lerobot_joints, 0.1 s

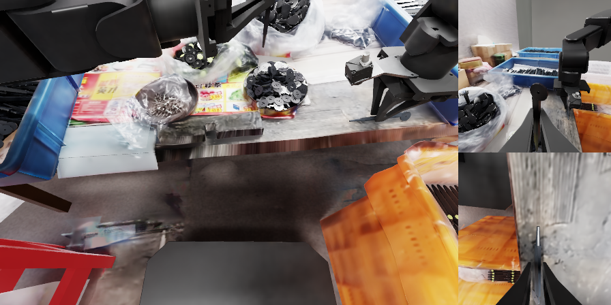R joints -106 53 116 -109 -85 42 71, 454 -235 19, -6 1 -100, 99 10 -6, 13. L joints 80 -44 -87 121 82 5 -1, 501 -15 175, 32 -95 0, -95 -32 0, 7. Torso joints 200. Base. Camera 216 26 292, 50 1 -87, 1 -100 0
{"right_j1.pos": -106.2, "right_j2.pos": 53.4, "right_j3.pos": 116.3, "right_j4.pos": -109.5, "right_j5.pos": -85.3, "right_j6.pos": 41.6, "right_j7.pos": 71.1, "right_grip.pos": 13, "left_j1.pos": 80.3, "left_j2.pos": -44.3, "left_j3.pos": -86.7, "left_j4.pos": 121.2, "left_j5.pos": 81.9, "left_j6.pos": 5.2, "left_j7.pos": -0.6, "left_grip.pos": 7, "t1.pos": 200.0, "forward.pos": 0.0, "left.pos": 0.0, "turn_left.pos": 0.0}

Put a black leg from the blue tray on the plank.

{"right_j1.pos": -106.2, "right_j2.pos": 53.4, "right_j3.pos": 116.3, "right_j4.pos": -109.5, "right_j5.pos": -85.3, "right_j6.pos": 41.8, "right_j7.pos": 71.0, "right_grip.pos": 26, "left_j1.pos": 79.6, "left_j2.pos": -44.3, "left_j3.pos": -86.1, "left_j4.pos": 121.3, "left_j5.pos": 81.8, "left_j6.pos": 5.3, "left_j7.pos": -0.8, "left_grip.pos": 2, "t1.pos": 200.0, "forward.pos": 0.0, "left.pos": 0.1, "turn_left.pos": 0.0}
